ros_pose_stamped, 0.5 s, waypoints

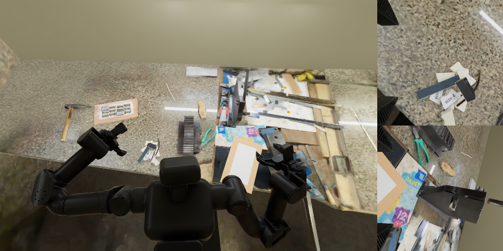R 272 -448 262, 76 29 -57, 38 -92 3, 103. L 355 365 160, 21 -13 -97, -82 -56 -10, 103. Camera -127 -50 1289, 48 0 -88, -3 -100 -2
right_pose: {position: {x: 0.2722, y: -0.4481, z: 0.2624}, orientation: {x: -0.869, y: -0.178, z: -0.455, w: 0.076}}
right_gripper: {position: 0.1030}
left_pose: {position: {x: 0.3546, y: 0.3646, z: 0.1597}, orientation: {x: 0.875, y: -0.467, z: 0.125, w: 0.009}}
left_gripper: {position: 0.1030}

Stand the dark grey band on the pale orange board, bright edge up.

left_pose: {position: {x: 0.3357, y: 0.3004, z: 0.0816}, orientation: {x: 0.819, y: -0.573, z: -0.002, w: 0.001}}
